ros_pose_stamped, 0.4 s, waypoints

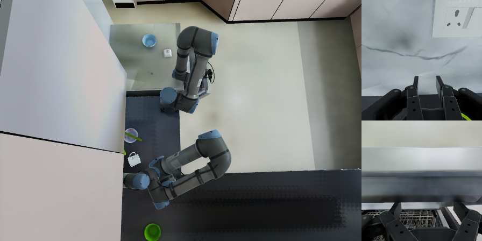R -261 -554 658, -10 0 -100, -3 100 0, 88. L 374 222 1161, 85 -2 -52, -2 -100 2, 32. Camera -76 141 2418, 0 -20 -98, -100 2 0
right_pose: {position: {x: -0.2606, y: -0.5537, z: 0.6575}, orientation: {x: 0.016, y: -0.999, z: 0.000, w: 0.048}}
right_gripper: {position: 0.0876}
left_pose: {position: {x: 0.3739, y: 0.2223, z: 1.1607}, orientation: {x: 0.873, y: -0.004, z: 0.488, w: 0.012}}
left_gripper: {position: 0.0319}

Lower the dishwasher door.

right_pose: {position: {x: -0.2826, y: -0.5548, z: 0.6475}, orientation: {x: 0.016, y: -0.999, z: -0.001, w: 0.029}}
left_gripper: {position: 0.0323}
